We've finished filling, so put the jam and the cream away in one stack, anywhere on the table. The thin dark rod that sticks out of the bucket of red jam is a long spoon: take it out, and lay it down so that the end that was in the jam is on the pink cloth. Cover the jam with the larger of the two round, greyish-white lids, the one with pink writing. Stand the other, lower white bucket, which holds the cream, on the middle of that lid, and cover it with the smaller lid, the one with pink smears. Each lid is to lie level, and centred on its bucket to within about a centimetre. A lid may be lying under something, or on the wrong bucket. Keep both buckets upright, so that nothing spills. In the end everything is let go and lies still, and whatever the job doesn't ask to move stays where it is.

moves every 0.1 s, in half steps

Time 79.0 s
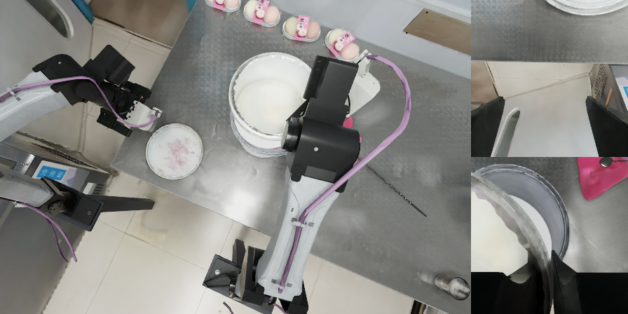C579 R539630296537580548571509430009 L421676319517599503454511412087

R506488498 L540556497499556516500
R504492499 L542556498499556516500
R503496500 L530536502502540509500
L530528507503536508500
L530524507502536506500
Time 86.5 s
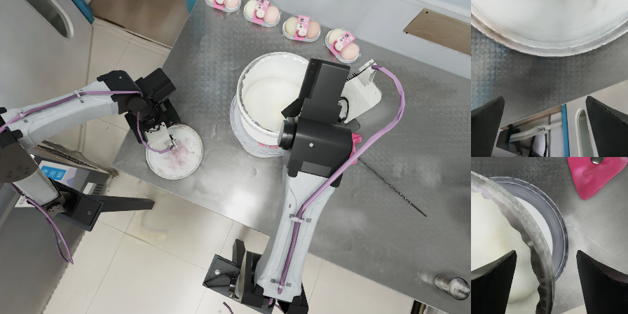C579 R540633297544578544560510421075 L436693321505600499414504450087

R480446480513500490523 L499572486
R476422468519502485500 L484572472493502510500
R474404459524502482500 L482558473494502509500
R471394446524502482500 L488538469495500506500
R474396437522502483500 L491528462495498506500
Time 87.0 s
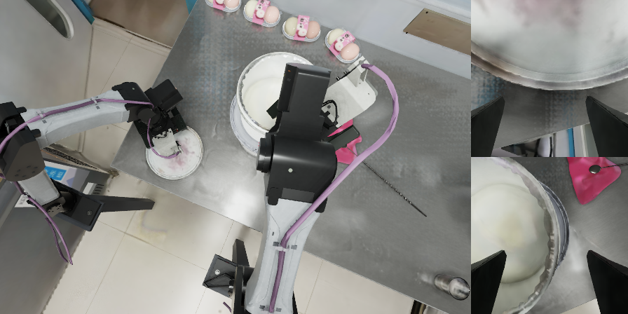C579 R535622292550571550564510423086 L438702318505600499412504452087

R486424453519504488500 L490520467496498508500
R497448440511502494500 L490518464495498506500
R500468422503498498500 L494516462495496506500
R501480403497494502500 L494516456495496506500
R499482423498494501500 L492514463496496505500
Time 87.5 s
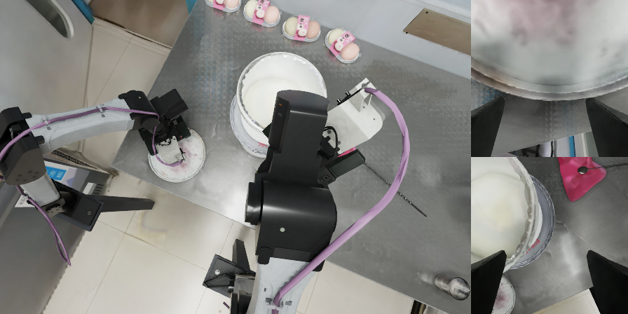C579 R533614280552567553565509424086 L441703313505600499412503453087

R512498427498492504500 L494514456496496505500
R521520429492490506500 L499512450496496505500
R528528421490488507500 L508508441496496505500
R515514443496488505500 L500508454496496505500
R517520449498486504500 L502508453498494504500
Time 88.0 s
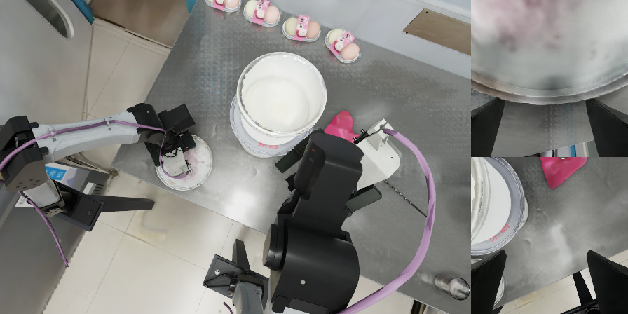C579 R539618266550571549566506425086 L445704304504600498412503453087

R525532451496484505500 L503508448498494504500
R535546440492484506500 L511508436498494504500
R520530457496484505500 L502508450498494507500
R515532461498482504500 L502506456499494506500
R520540460498482504500 L504506456499494506500
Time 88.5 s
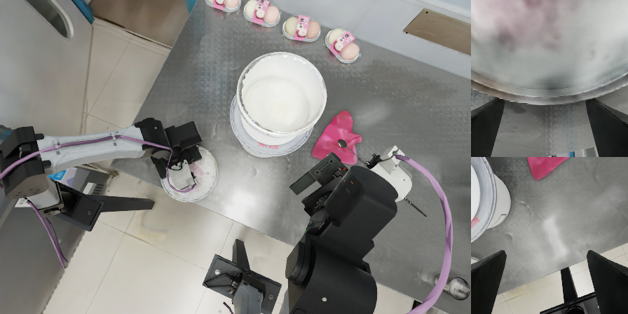C579 R546626257546575547569503428086 L450704294504600498412503453087

R529552450496484505500 L511506449498494504500
R518536464498484504500 L507506460498494504500
R514538466498482504500 L504504472498494504500
R519542463498482504500 L504502482500494503500
R526552452496482505500 L505500481
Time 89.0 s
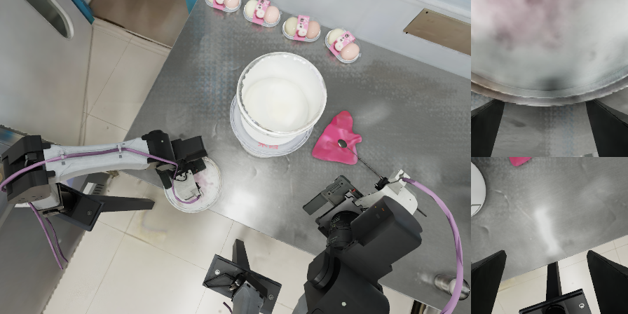C579 R554637247542579544572500430086 L453705287504600497412502452087

R514538466500482503500 L501500484
R509538466500480503500 L497500492
R509540463500482503500 L493500498
R511542459500484503500 L494500499
R509536466500484503500 L494500499
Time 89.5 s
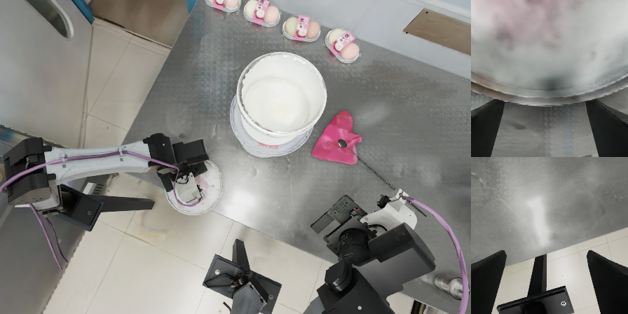C579 R560646238538583541575498434086 L454705286504600497412502452087

R500522480504484502500 L494500499
R495506494507488500500 L492490506
R491500502509490498500 L489482511
R490496503509494498500 L489476516
R490498500508496501500 L493474518
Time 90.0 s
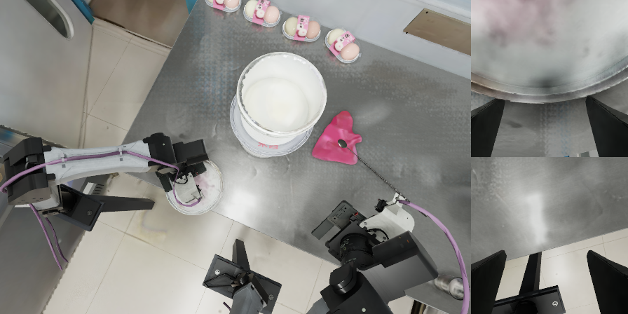C579 R560648236536584542578497438086 L453704285501600496413499451087

R490498500508496501500 L495470519
R491498502508498501500 L494468522
R492498503507498500500 L494466522
R496498501 L497462522504502495500
L499464521502502493500
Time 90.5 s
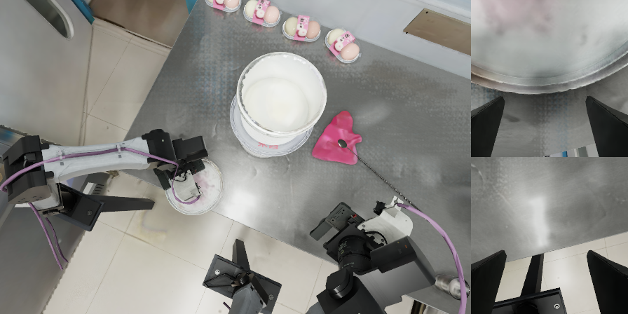C579 R559648237535582545579500439086 L451702287500600496413498451087

L500466520504502492500
L499470516504502492500
L500470513502502493500
L500470513502502493500
L500470513504502492500
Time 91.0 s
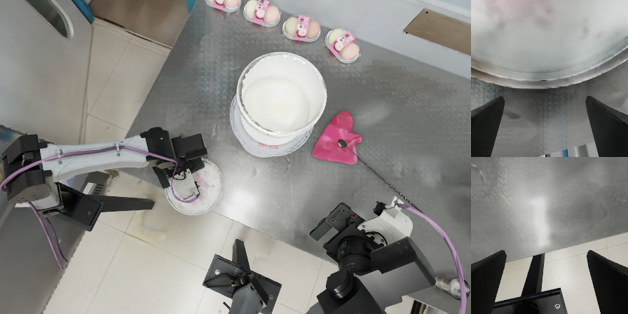C579 R559648237535582545579500439086 L451701288500600496413498451087

L503474510502500493500
L500484507
L498496504
hold
hold
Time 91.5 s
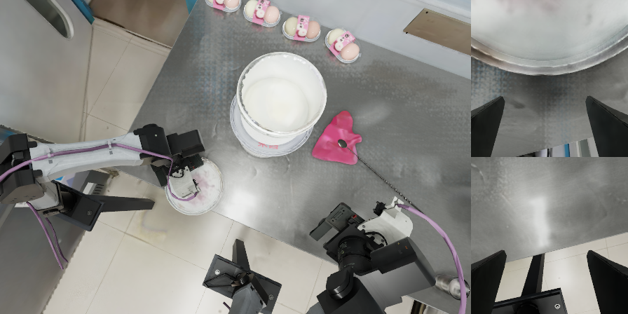C579 R559648237535582545579500439086 L451698289503600497413501451087

hold
L488496484510498490460
L474490469520494477460
L453486455525490471473
L446488446527488472494
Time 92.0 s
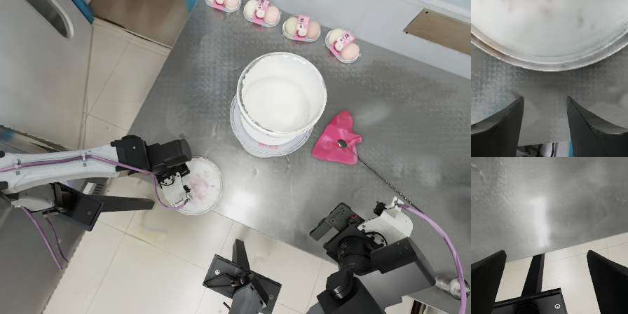C579 R559648237535582545579500439086 L450695286517598505414517452045

L447500447526486475500
L448508452526484478500
L449512453527482477500
L452512457528480474500
L456514458529478472500
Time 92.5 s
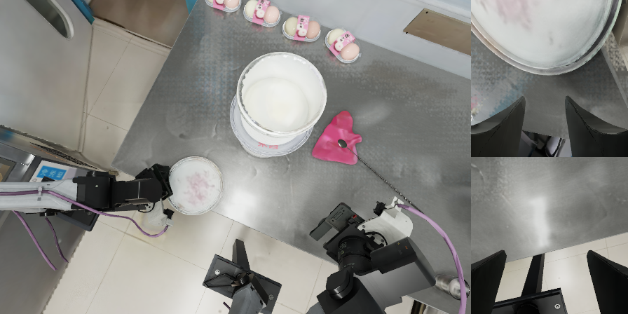C579 R559648237535582545579500439086 L444692273542588523425548455042

L459518463529476472500
L463520465531476471500
L464520467532476470500
L467520470531474468500
L471520472532474466500
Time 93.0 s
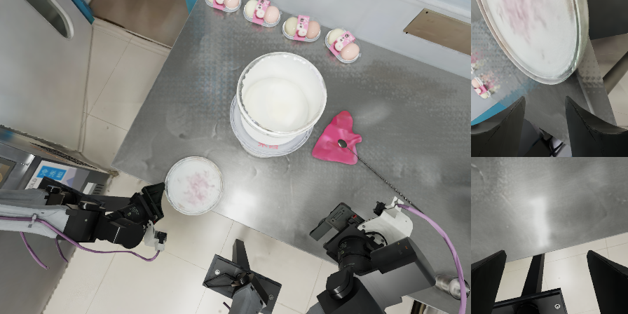C579 R559648237535582545579500439086 L442693262558572538439569461042

L472528473534474466500
L471536475537474469500
L475534477537474469500
L480530477536474465500
L487526480535476463500
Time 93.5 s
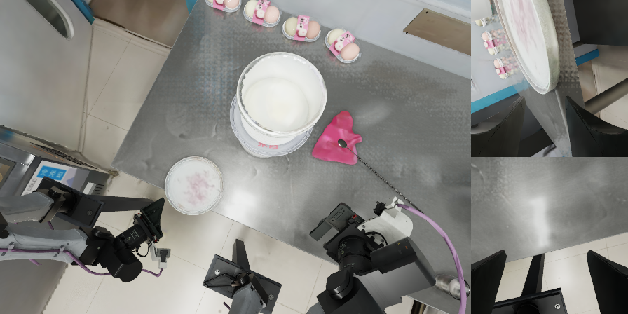C579 R559648237535582545579500439086 L442700251568548556461588472042

L496518478532478463500
L501508479526482465500
L499500488518486471500
L497500492516488475500
L496504491514490479500
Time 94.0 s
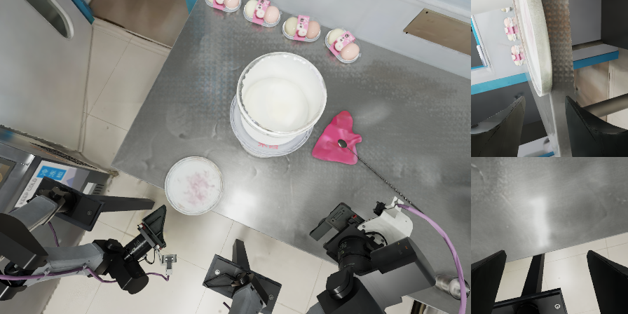C579 R559648237535582545579500439086 L444702246570530565477595481042

L496508488515492483500
L494510489515492483500
L496510488512494483500
L494510489512494483500
L493510488513494485500
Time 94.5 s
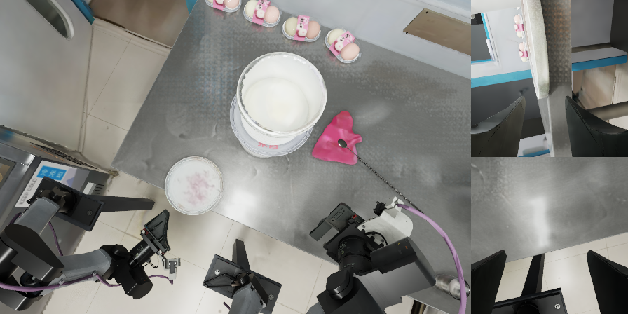C579 R559648237535582545579500439086 L446703243570521568485598486042

L492508493511494489500
L489508499508496491500
L488506501508496494500
L487508503506498495500
L487508503506498495500
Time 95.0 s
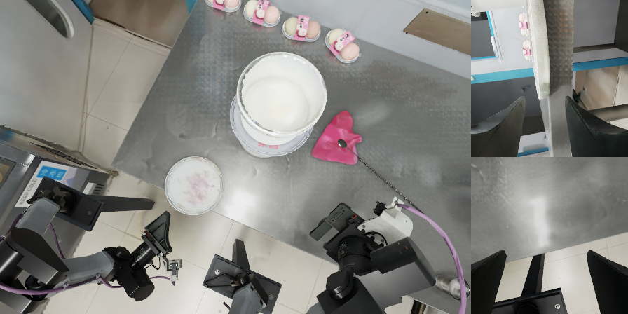C579 R559648237535582545579500439086 L447703242570517569488598487042

L487510503508498497500
L485508504507498500500
L490504503
L494502502
L497502502
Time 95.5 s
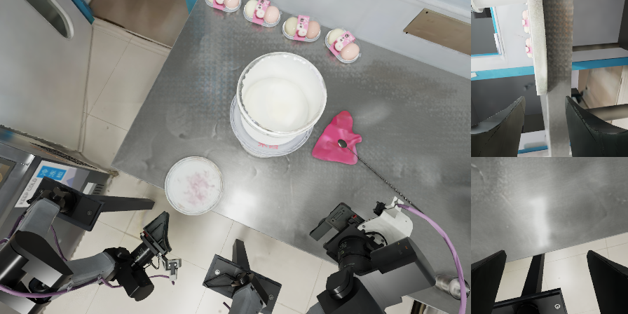C579 R559648237535582545579500439086 L445704242570515570490599489042

L497502502
hold
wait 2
L510500513
L520500523
L522500529507502510500
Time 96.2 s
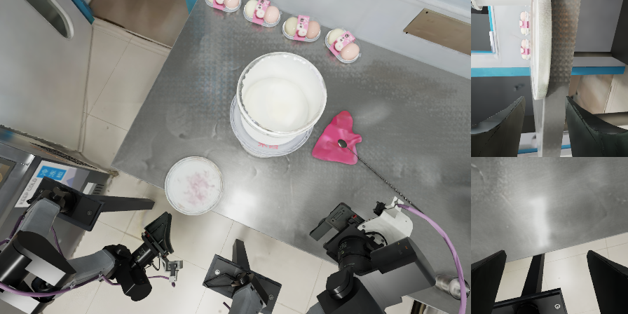C579 R559648237535582545579500439086 L447703243571513570499599483042

L512504531516502521500
L511506527516504521500
L513504520511504517500
L516504521509502516500
L516504521507502512500
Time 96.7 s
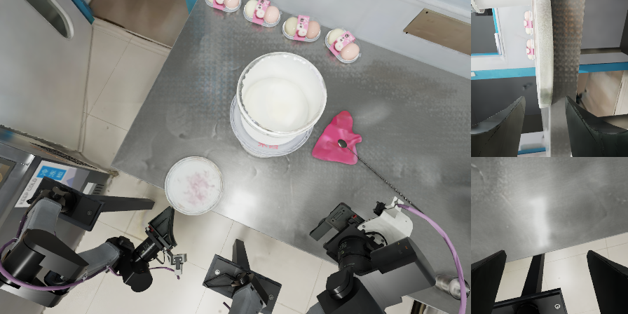C579 R559648237535582545579500439086 L450703247570512571494599489042

L517504519503504510500
L517504519503504510500
L515504516503504510500
L511504511503504508500
L508506507502504506500
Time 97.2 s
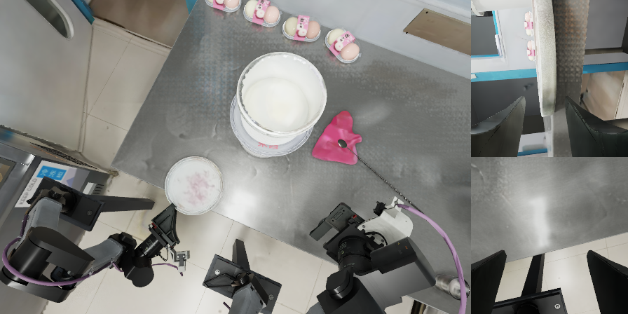C579 R559648237535582545579500439087 L452703249570513571493599489042

L505506506502504506500
L505506506502502506500
L505504506502502506500
L504504505
L502502503
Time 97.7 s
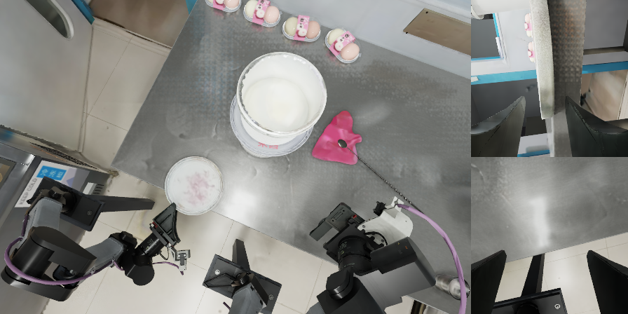C579 R559648237535582545579500439087 L452703249570514570490599491042

hold
hold
L500500500499500498460
L500500500499500498460
L498500501499500498479
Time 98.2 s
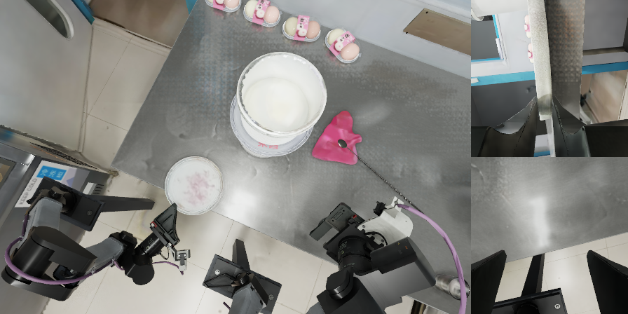C579 R559648237535582545579500439087 L452703249570514570490599491014

L498500501500500500486
L500500500500500500486
L500500500500500500486
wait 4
L502482503
L504462505502500496490
L504422512507500492490
L506386518509500488490
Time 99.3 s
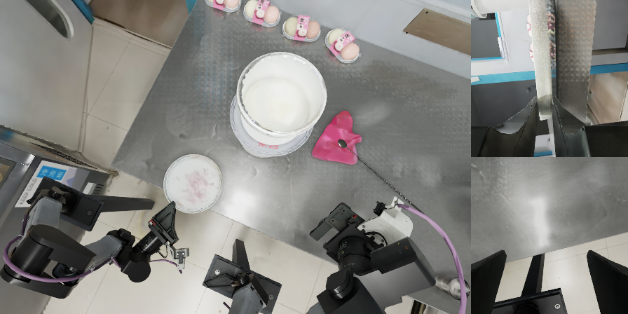C579 R559648237535582545579500439087 L452699251571511570493599491014

L500362536510502493490
L489360551510504500490
L480364566508508501490
L480370569504510499490
L480376569504514499490
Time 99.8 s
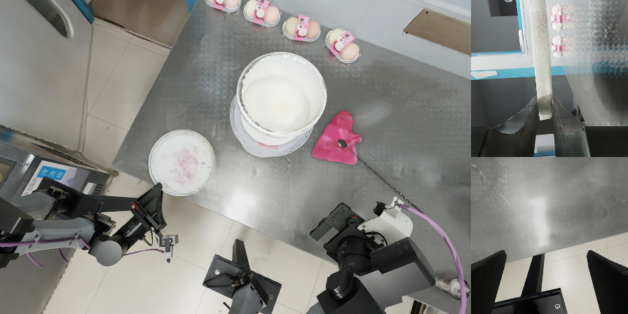C579 R559648237535582545579500439087 L447674265570508571494600495014

L481378567502516496490
L483376566502518496490
L484376565501518494490
L490374563501520492490
L499368561501522489490
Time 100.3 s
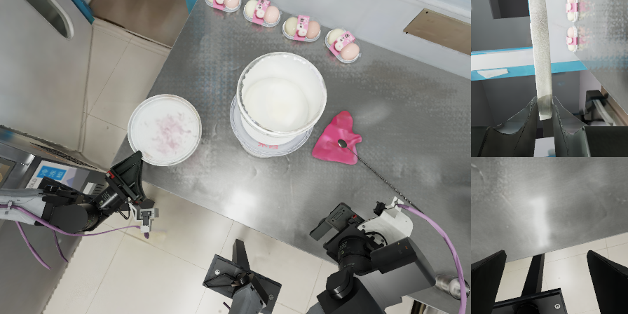C579 R559648237535582545579500439087 L439654284572510569489599496014

L511352560501524484490
L517338558501528482490
L521336554503530480490
L525336552504530482490
L542340546505534484490
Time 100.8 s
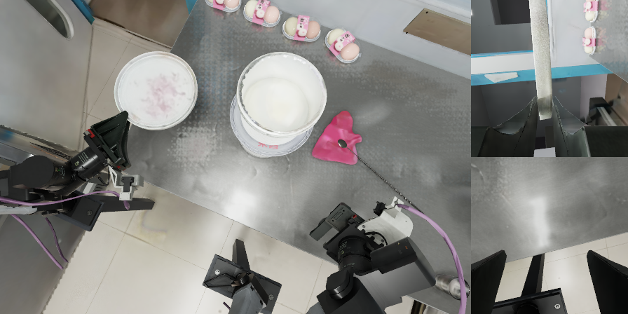C579 R559648237535582545579500439087 L439631301576510565491599495014

L556340543508536484490
L587360531507538487490
L604376521509538488490
L608406500507534490490
L597428486508528491490
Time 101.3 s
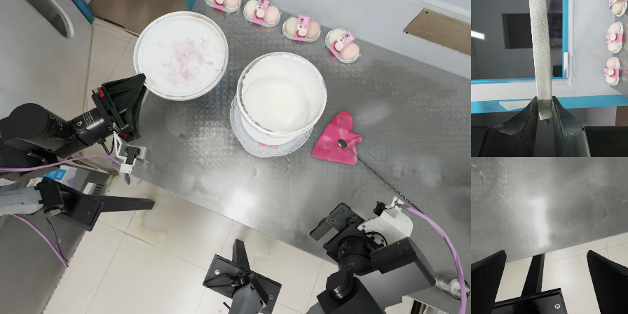C579 R559648237535582545579500439087 L457614311585507552495600496014

L588438480507524490490
L561440481509518488490
L561442471507516487490
L569446465507514487490
L584450461507514487490
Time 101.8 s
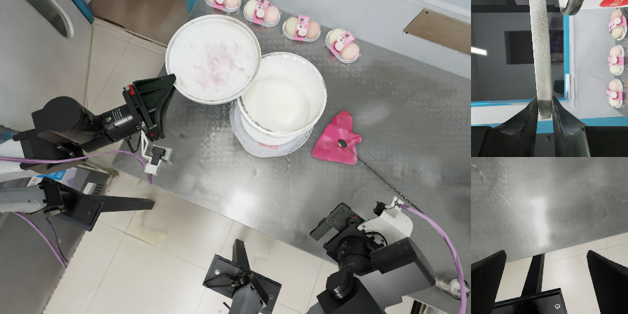C579 R559648237535582545579500439087 L470613311589506545494600497014

L558456471507510490490
L554460471506508488490
L560456469509508486490
L572458462508508484490
L554464469507506490490
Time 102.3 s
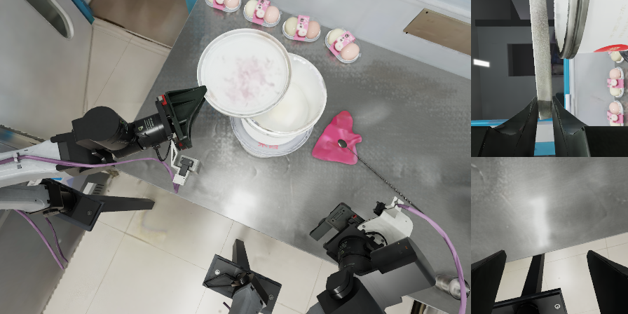C579 R559648237535582545579500439087 L486617305593505538495600498014

L543462474506504491490
L539450478506502488490
L537448476506502485490
L533454477505504486490
L527456479506502488490
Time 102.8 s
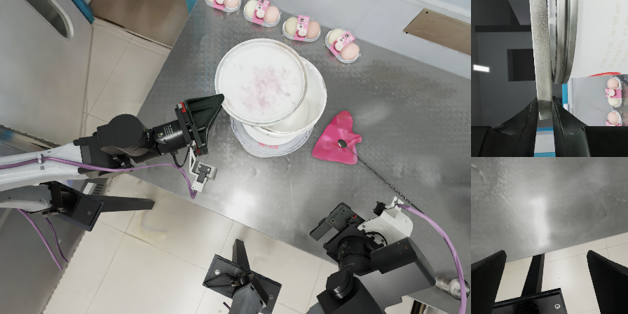C579 R559648237535582545579500439087 L494620303593505536495600498014

L522452483506502488490
L519448483505502486490
L518446481505502486490
L518446481506502488490
L520448480506504488490
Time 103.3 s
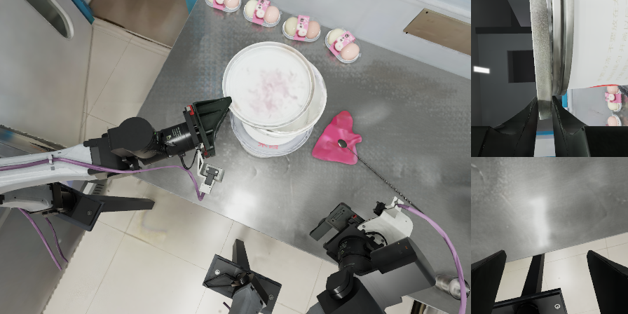C579 R559648237535582545579500439087 L498621302593505535495600498014

L515448483506502488490
L509448486504502489490
L506446485504502489490
L503444485505502486490
L503448485504502489490
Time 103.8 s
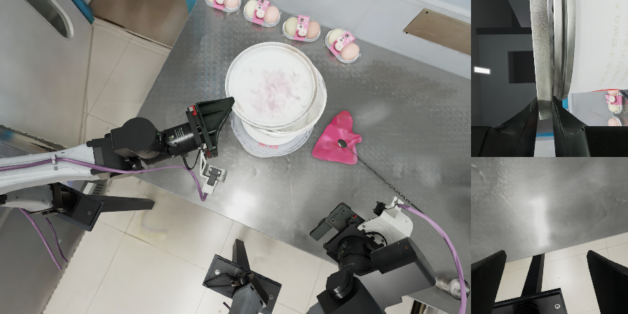C579 R559648237535582545579500439087 L499620301594504535496600499014

L503450485504502489490
L501458489503502490490
L500474493502500493490
L498484497
L497488500
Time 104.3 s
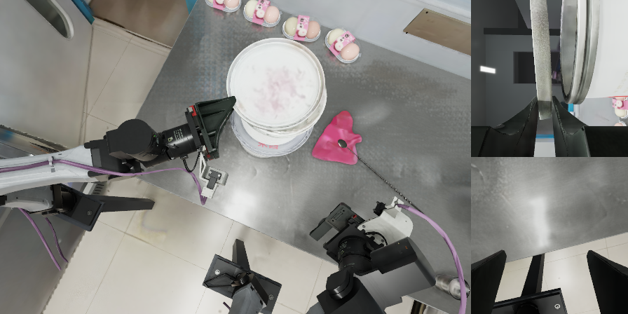C579 R559648237535582545579500439087 L500616300594500534500600500014

L497490500
L497490500
L497492500
L497494500
L497494500
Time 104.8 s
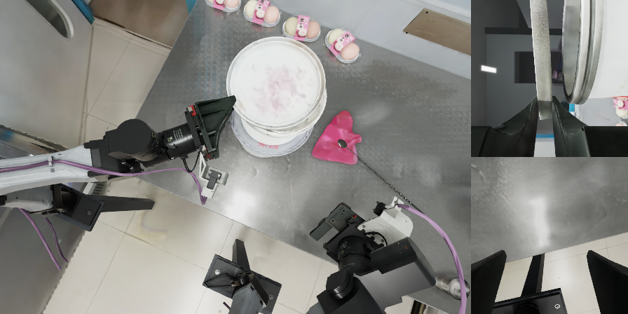C579 R559648237535582545579500439087 L500615300594500534500600500014

L497496500
L497496500
hold
L497496500
L497496500
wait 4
L499502498500500503490
L500506497
L499514496498500507490
L501520494497500510490
L502522493497500510490
L502520493498500507490
L502522493498500507490
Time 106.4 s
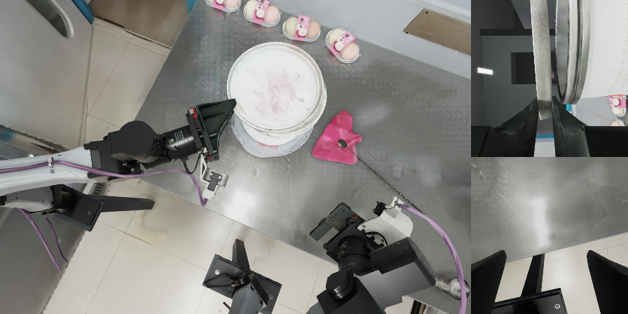C579 R559648237535582545579500439087 L500617299594503534497600499014

L502526493497500510490
L502530493496500511490
L502524496496500508490
L502516499
L502516499
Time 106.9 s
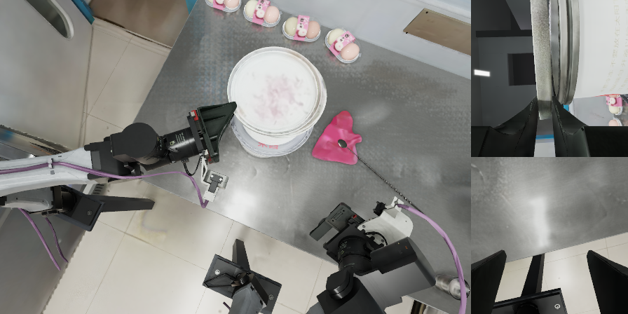C579 R559648237535582545579500439087 L500619298594506534494600499014

L502514499
L502516499
L502516499
L502512499
L502512499
L502508499
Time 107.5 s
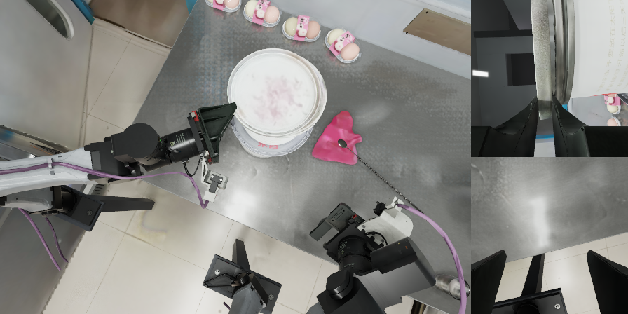C579 R559648237535582545579500439087 L500620298594507534493600498014

L502508499
L501508502
L501506502
L501506502
L501506502
L501506502
L501506502
L501506502
L501506502
L501506502
L501506502
L501506502
L501506502501500502529
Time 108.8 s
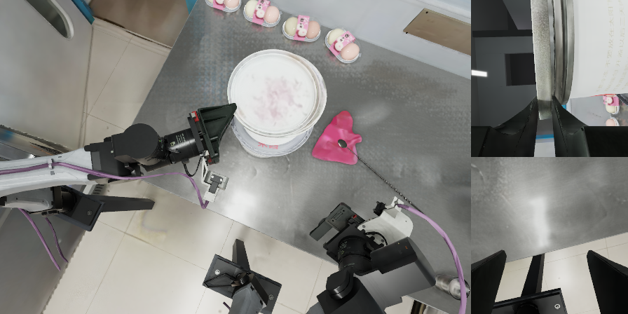C579 R559648237535582545579500439087 L500620298594507534493600498016

L501506502501500502529
L500506500501500502522
L502504499
L500506500
L501504502
L501506502
L502506499
L502506499
L500506500
L500504500
L501506502
L501506502
L500506500
L502504499
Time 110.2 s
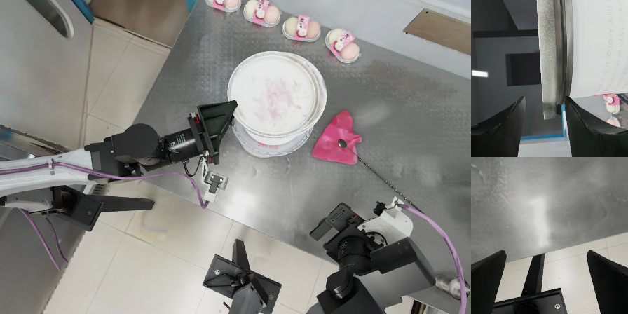C579 R559648237535582545579500439087 L500620298594508534493600498041

L500504500
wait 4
L493500498
L486502495
L480498493
L482484493
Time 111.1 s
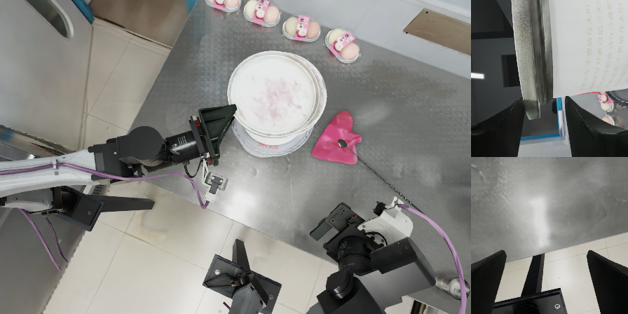C579 R559648237535582545579500439087 L499625298593511534490599498042

L478468491501500494500
L473468491
L469468489501500494500
L469468489500500493500
L474468489500500493500
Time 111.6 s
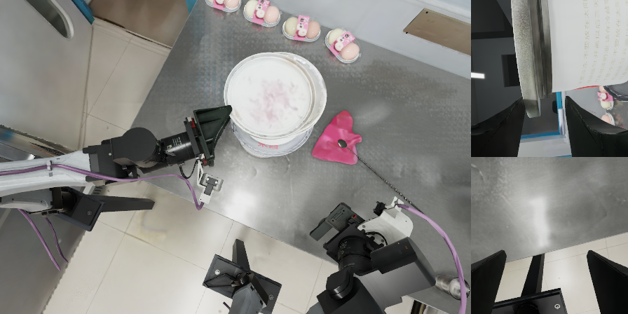C579 R559648237535582545579500439087 L497625297593511534489599498042

L480468490500500493500
L486470491500500493500
L486468491500500493500
L486468491500500493500
L486468491501500494500
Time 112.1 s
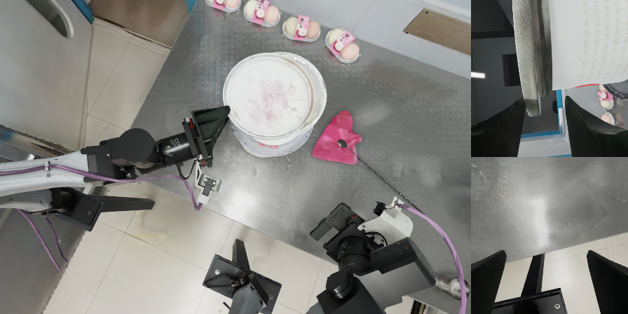C579 R559648237535582545579500439087 L496624297593510534490599498042

L488470494
L492476496
L496490498
hold
hold
